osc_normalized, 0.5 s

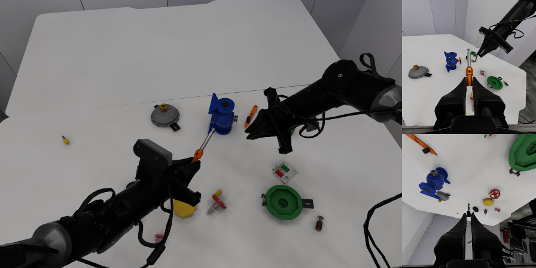R 384 -114 183, 17 58 -79, -97 -2 -22, 6. L 313 30 188, 63 -70 -34, -69 -70 16, 9. Camera 14 44 688, 60 -6 -80, -10 -99 0

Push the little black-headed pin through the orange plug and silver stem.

[-0.109, 0.235, 0.228, 0.205, -0.076, 0.100, 1.00, 0.000, 0.000, 0.000, 0.000, 0.000, 0.000, 1.00]
